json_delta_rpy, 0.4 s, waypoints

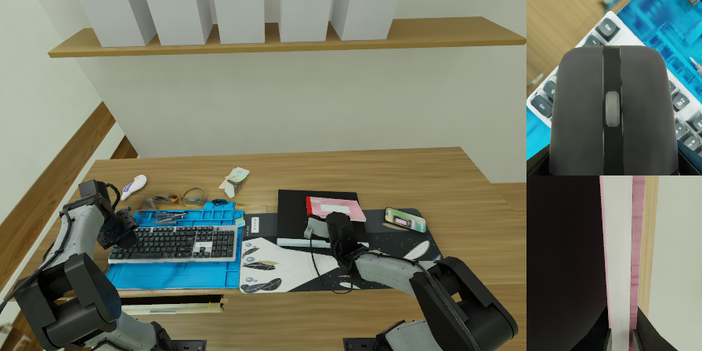R 382 -223 92, 88 -17 -45, 45 -4 89, 11. L 310 483 122, 22 22 -95, 71 -70 1, 60. Camera -51 12 806, 66 1 -75, -1 -100 -2

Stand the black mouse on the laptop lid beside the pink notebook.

{"right": {"position": {"x": 6.0, "y": 6.0, "z": -12.0}, "rotation": {"roll": 1.8, "pitch": -1.5, "yaw": 2.6}, "grip": 0.00}, "left": {"position": {"x": 9.7, "y": -50.1, "z": 0.0}, "rotation": {"roll": 1.0, "pitch": -0.5, "yaw": 1.5}, "grip": 0.50}}
